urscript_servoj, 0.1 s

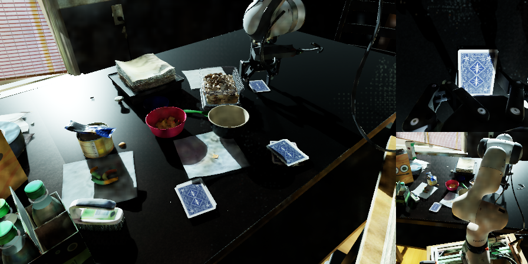R joints -33 45 1 -101 -4 147 18, 558 -352 4, 0 -1 -100, 72 69 -1, 76. Camera 204 509 480, 48 -64 -61, -81 -58 -3
servoj([-0.5788, 0.7852, 0.0142, -1.7638, -0.0676, 2.5739, 0.3089])
rq_move(37)

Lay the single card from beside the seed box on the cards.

servoj([-0.5796, 0.7835, 0.0142, -1.7648, -0.0670, 2.5676, 0.3072])
rq_move(126)
